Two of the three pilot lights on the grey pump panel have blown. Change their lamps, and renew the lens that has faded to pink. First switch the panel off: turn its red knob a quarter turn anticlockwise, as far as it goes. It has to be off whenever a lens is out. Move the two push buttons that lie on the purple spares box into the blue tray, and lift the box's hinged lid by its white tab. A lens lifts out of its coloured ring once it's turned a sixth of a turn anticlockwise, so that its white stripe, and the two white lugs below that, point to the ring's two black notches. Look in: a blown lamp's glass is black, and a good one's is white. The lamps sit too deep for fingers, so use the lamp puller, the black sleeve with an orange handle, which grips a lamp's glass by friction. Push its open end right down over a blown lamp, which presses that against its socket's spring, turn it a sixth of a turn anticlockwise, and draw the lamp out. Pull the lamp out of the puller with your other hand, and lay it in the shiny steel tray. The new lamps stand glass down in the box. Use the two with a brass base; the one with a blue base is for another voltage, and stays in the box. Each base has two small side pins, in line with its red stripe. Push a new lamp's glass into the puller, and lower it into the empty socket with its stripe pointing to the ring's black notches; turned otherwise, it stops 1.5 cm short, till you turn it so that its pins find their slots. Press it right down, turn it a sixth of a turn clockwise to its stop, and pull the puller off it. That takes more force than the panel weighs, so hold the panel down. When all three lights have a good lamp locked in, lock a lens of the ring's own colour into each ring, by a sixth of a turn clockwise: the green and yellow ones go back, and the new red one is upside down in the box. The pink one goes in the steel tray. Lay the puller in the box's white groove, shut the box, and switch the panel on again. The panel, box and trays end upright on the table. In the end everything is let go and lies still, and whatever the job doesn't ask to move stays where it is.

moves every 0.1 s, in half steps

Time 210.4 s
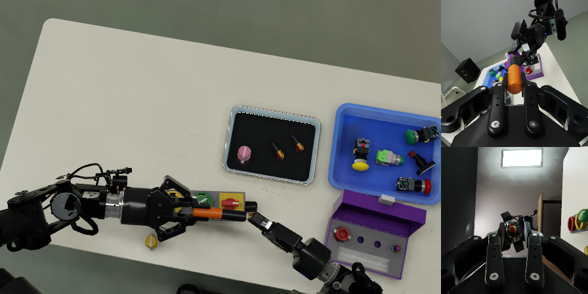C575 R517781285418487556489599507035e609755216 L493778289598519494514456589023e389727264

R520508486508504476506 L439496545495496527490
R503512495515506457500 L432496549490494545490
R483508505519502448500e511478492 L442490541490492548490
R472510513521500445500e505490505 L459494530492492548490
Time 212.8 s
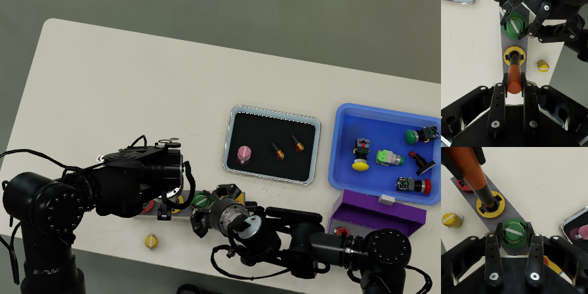C575 R488818300455581538565500576039e574744263 L472799300495600500503500600023e439689279

hold
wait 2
L502506500
L502512500500500502490
L502518498e534498498
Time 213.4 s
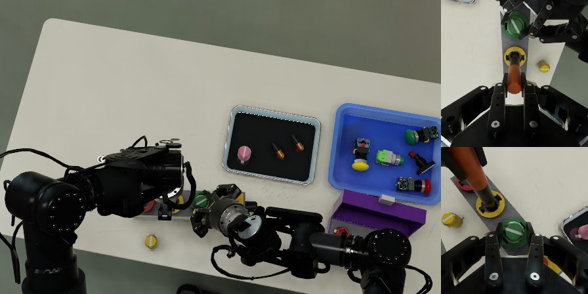C575 R488818300455581538565500576039e574744263 L472800300495600500503500600023e440689279

L502518498e540494495
L499516504
L500516502
L500518500e530502497
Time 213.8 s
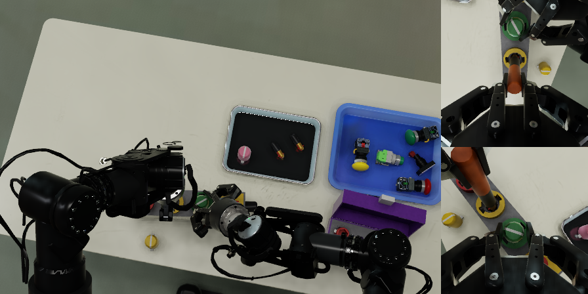C575 R488818300455581538565500576039e574744263 L472804300495600500503500600023e445689279

L500518498e536500496
L498516502
L500518502
L500518500
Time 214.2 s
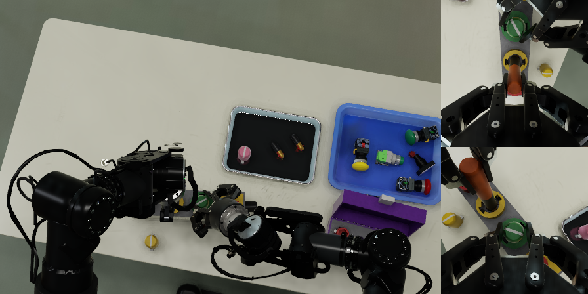C575 R488818300455581538565500576039e574744263 L472808300495600500503500600023e449690279

L500518498e518508501
L500518498e520508500
L500518500
L500518500
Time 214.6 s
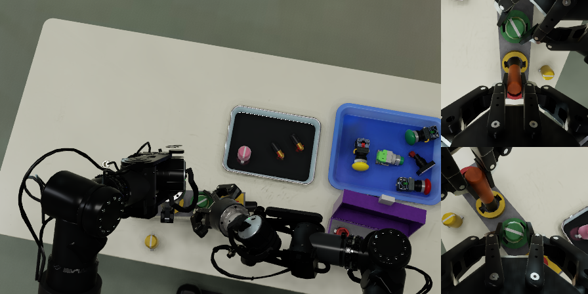C575 R488818300455581538565500576039e574744263 L472811300495600500503500600023e452692280

L500520500
L500520500
L500518498
L500518500
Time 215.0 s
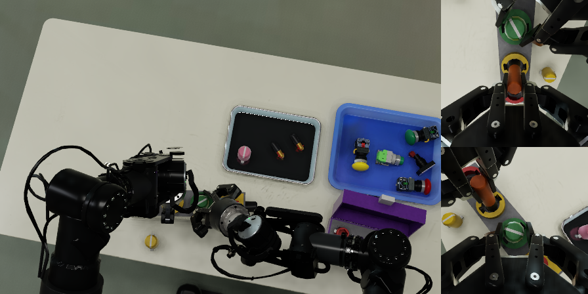C575 R488818300455581538565500576039e574744263 L472815300494600500503500600023e452694281

L500518500
L500516500
L500514500
L500508500
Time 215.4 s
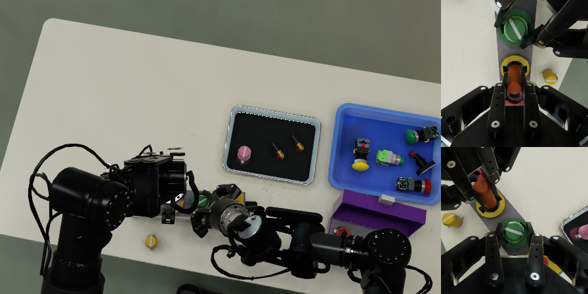C575 R488818300455581538565500576039e574744263 L472817300495600500503500600023e453696282

L500506500
L500500500
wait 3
L500502500
L500504500
L500504500500514500490
Re494478509 L500504500500528500490
Re492472512 L500504500500544500490
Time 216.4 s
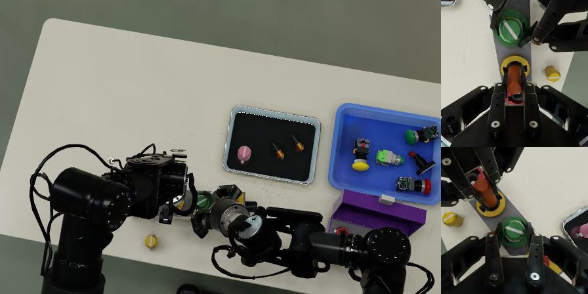C575 R488818300456581538565500576039e574742264 L472817300495600501518500598023e453696282

R499498504 L500504500500556500490e491504504
L498504500500558500490e487504504
L498504500500556500490
L498504498500558500490
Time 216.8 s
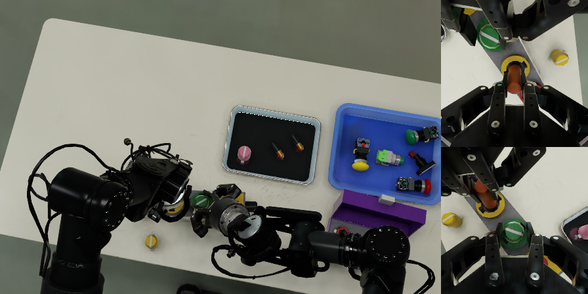C575 R488818300455581538565500576039e573741264 L472817300496600503558500581023e453696282

Re493480507 L498504498500558500490
R500514502e489490506 L498504500500558500490e492502503
R501528504 L498504500500558500490e491502504
R502530500 L500504498500554500490
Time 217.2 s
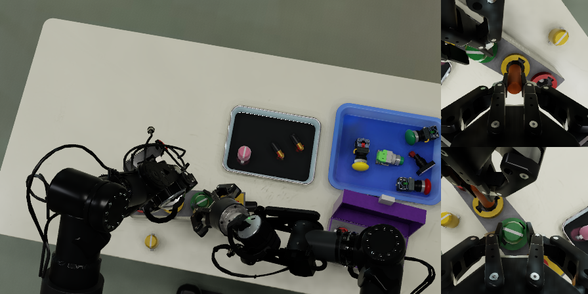C575 R488821301456581539565499576039e572741265 L472817301498600505587500548023e453695281

R501524496 L500504498500554500490
R500518498 L500504498500544500490
R500516498 L500504498500530500490e487504504
R503516495 L498504498500514500490e485506507
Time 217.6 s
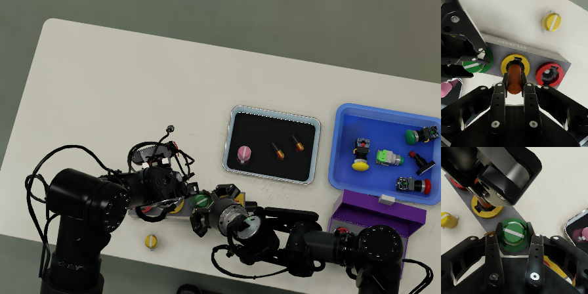C575 R488823301455580539565499576039e572742265 L472817301499600506598500522023e453695281

R500500500500500500500 L500500500
R500500500
R502496500 L500498500
R500494498
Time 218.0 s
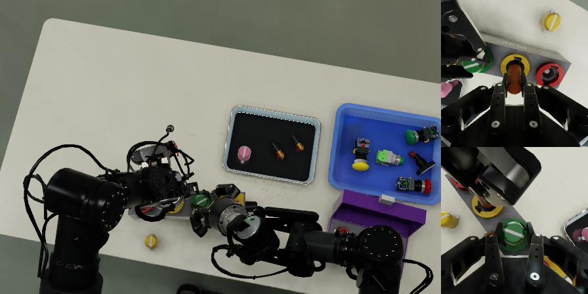C575 R488822301455580539565499576039e572742264 L472817301499600506598500521023e452695281

R500494502
hold
hold
hold
hold
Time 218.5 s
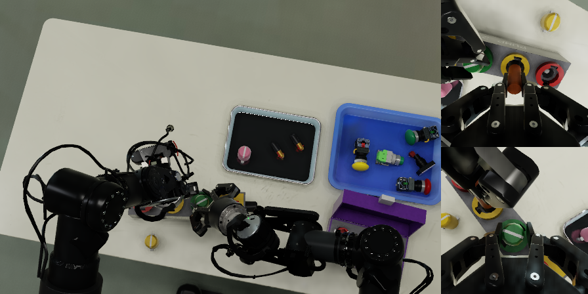C575 R488821301455580539565499576039e572742265 L472817301499600505598500522023e452695281

hold
hold
hold
R500504500
R500508500
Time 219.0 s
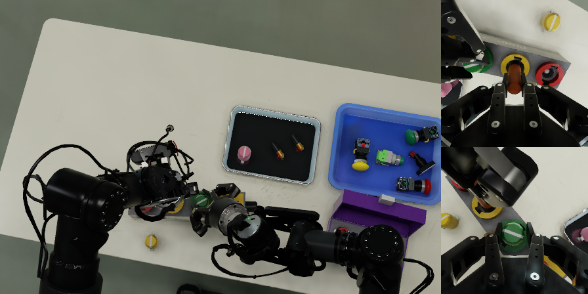C575 R488822301455580539565499576039e572742265 L472817301499600505598500522023e452695281

R500512500
R500512498
R500508498
hold
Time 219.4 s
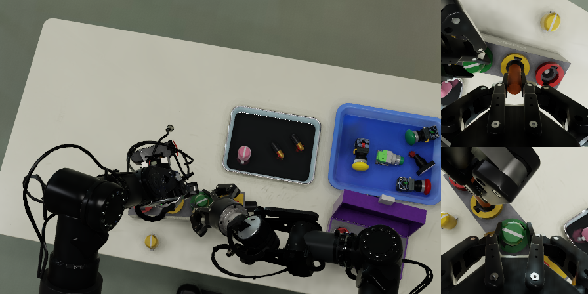C575 R488823301455580540565499576039e571743264 L472817301499600505598500522023e452694281

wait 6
R502504498 L500490500
R502506498 L500478500
R502506498 L500472500
R502506500 L500470502
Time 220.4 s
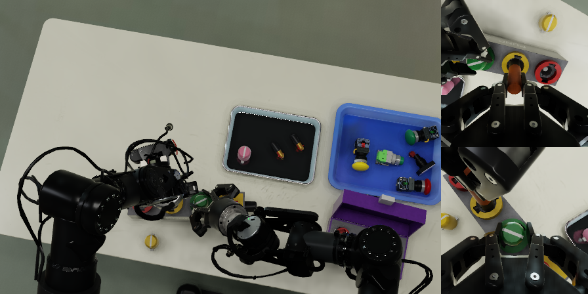C575 R487823301454580540565499576039e571743264 L472813301499600505598500522023e451691280

R504506499 L500462502
R504506497 L502454502
R504506497 L502454502
R504506497 L501456504
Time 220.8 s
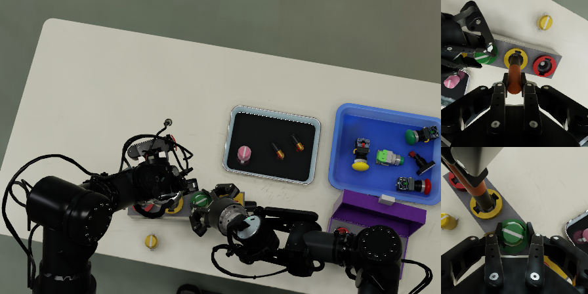C575 R487823301454580540565499576039e571742265 L472804300499600505598500522023e449686276

R504484499 L498474502
R504462501 L500492502e516488487
R503456506508490497500 L498500500e523494490
R505466505513480492500
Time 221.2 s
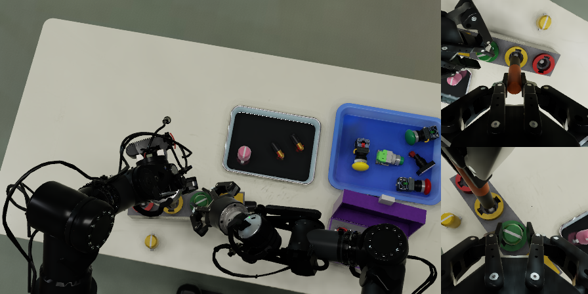C575 R488817301454580539561496579039e573738265 L472802301500600505598499522023e450683274

R522472498517466483500
R536470496522456478500
R550472497524452475500
R554474496524450473500e515416495
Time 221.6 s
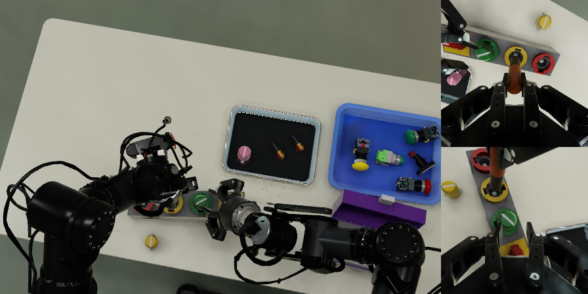C575 R495813299455582536530476592039e576726265 L472802301499600505598500522023e450683274

R558476496524450473500e513416492
R554474496526448475500
R554478496524448477500 Le511498494
R554480494524448477500 Le511496494
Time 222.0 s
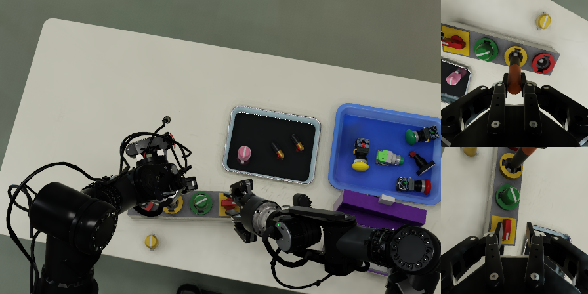C575 R506809297456583533486458590039e579712262 L472802301499600505598500522023e451683273

R552480497524450477500
R550482495522448478500
R550482495522448478500
R550484495523448480500
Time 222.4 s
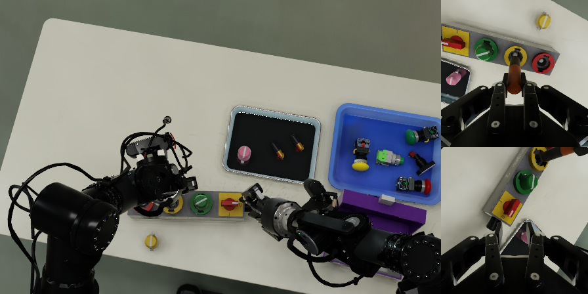C575 R516806295457585529446450568039e580702258 L472802301499600505598500522023e452683273

R548484493523448480500
R548484493523448480500
R546484494523446482500
R546486496523448482500e520480476
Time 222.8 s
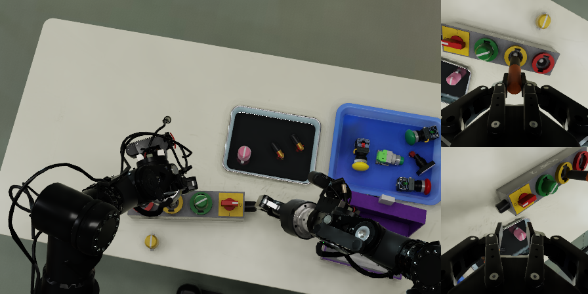C575 R526803293458587527418451531039e582696254 L472802301499600505598500522023e452683273

R546486494521448482500e522484476
R546486494520446484500
R546488496522446484500 L504476501499498494490
R548488497522448484500 L507452503498496488490
